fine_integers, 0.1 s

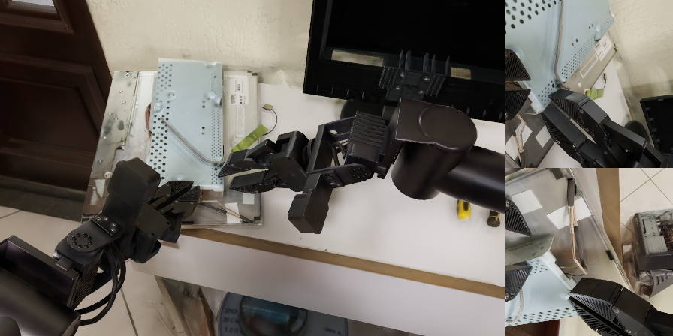R 487 198 38, 32 74 -60, 29 52 80, 29. L 449 271 64, 67 -53 -52, -69 -71 -16, 8. Camera 39 227 707, 56 -8 -82, -15 -99 0
48669,19776,3835,6216,25994,13244,2922,44858,27074,6424,23198,-10620,13966,797

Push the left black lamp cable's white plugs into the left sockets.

48312,20010,3252,6334,26110,13046,2834,44703,29884,5888,23185,-9148,14065,830
